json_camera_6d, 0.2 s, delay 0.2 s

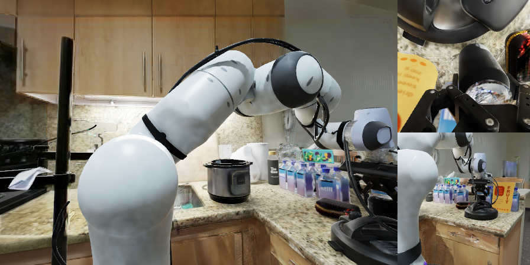R 637 261 555, 18 98 4, -38 3 92, 72. Camera 334, -2 -100 3
{"arm": {"position": [0.637, 0.261, 0.555], "rotation": [-0.908, 0.176, -0.381, -0.381, 0.034, 0.924], "gripper": 0.072}}

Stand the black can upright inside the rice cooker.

{"arm": {"position": [0.636, 0.255, 0.555], "rotation": [-0.908, 0.176, -0.381, -0.382, 0.034, 0.924], "gripper": 0.028}}
